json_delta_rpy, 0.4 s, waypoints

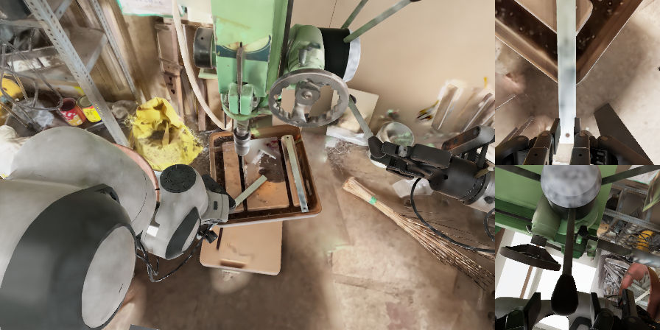R 461 -114 520, 18 98 7, 27 2 -96, 58. L 342 264 160, 0 0 -100, -59 -81 0, 20. Camera 107 87 1040, 47 8 -88, 18 -98 0

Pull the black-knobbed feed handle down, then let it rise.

{"right": {"position": {"x": 0.7, "y": 2.7, "z": 1.6}, "rotation": {"roll": 0.0, "pitch": 0.0, "yaw": -0.1}, "grip": 0.20}, "left": {"position": {"x": -17.9, "y": -17.6, "z": 0.3}, "rotation": {"roll": 0.1, "pitch": -0.5, "yaw": 14.7}, "grip": 0.00}}
